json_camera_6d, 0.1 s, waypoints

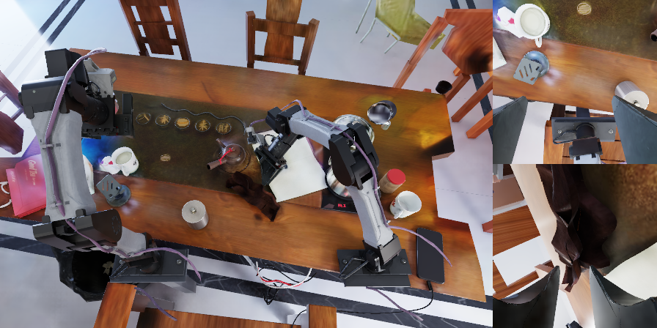R 65 55 947, -59 75 31, 43 -3 90, 30. L -340 -80 729, 0 1 100, 100 -2 0, 87. Camera 915, -1 -49 -87
{"right": {"position": [0.065, 0.055, 0.947], "rotation": [-0.683, -0.663, 0.305, 0.434, -0.034, 0.900], "gripper": 0.030}, "left": {"position": [-0.340, -0.080, 0.729], "rotation": [-0.016, -1.000, 0.012, 1.000, -0.016, -0.003], "gripper": 0.087}}

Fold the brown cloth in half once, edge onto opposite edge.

{"right": {"position": [0.070, 0.029, 0.921], "rotation": [-0.660, -0.720, 0.216, 0.507, -0.214, 0.835], "gripper": 0.038}, "left": {"position": [-0.340, -0.080, 0.729], "rotation": [-0.016, -1.000, 0.010, 1.000, -0.016, -0.003], "gripper": 0.087}}
